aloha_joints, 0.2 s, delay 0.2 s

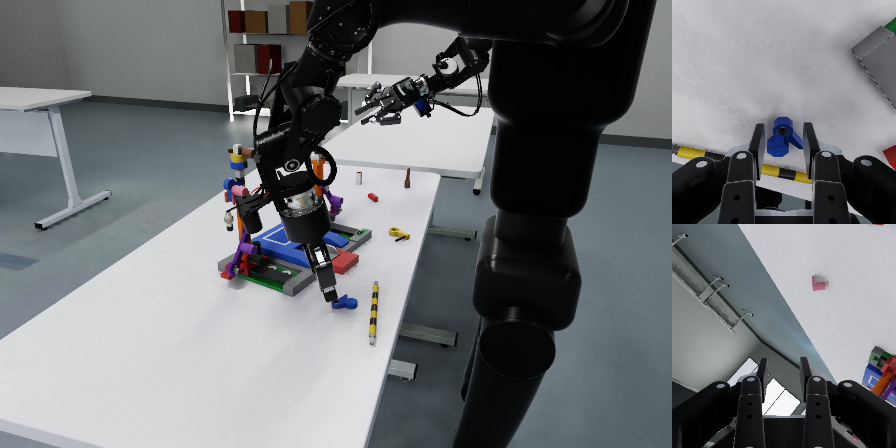R joints 57 -65 -14 67 47 40 -8, 459 -366 207, 74 52 -42, -65 40 -65, 31. L joints -90 14 64 -66 -29 -36 23, 306 250 36, -21 -15 -97, 58 -81 0, 32. Camera 28 912 470, 34 -85 -40, -93 -37 0
[-1.572, 0.242, 1.124, -1.149, -0.511, -0.626, 0.409, 0.37, 0.991, -1.130, -0.238, 1.171, 0.825, 0.695, -0.145, 0.36]

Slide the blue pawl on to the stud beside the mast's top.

[-1.542, 0.226, 1.123, -1.132, -0.506, -0.611, 0.393, 0.36, 0.991, -1.130, -0.238, 1.171, 0.825, 0.695, -0.145, 0.36]
